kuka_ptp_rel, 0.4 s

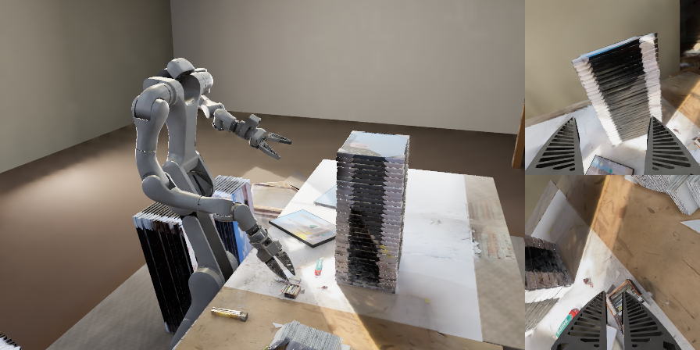R joints -91 -8 -5 -91 74 -32 -39, 519 -140 94, 54 19 -82, -54 -67 -51, 27. L joints 168 44 -23 -167 -25 19 34, 364 254 485, 94 -1 -35, -12 -95 -29, 119. Camera 967 -1663 1095, -32 88 -34, 94 35 0

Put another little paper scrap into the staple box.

R: PTP_REL {A1 6.11, A2 -13.86, A3 -14.77, A4 2.02, A5 -17.42, A6 -3.39, A7 16.10}
R: GRIP(43.0)
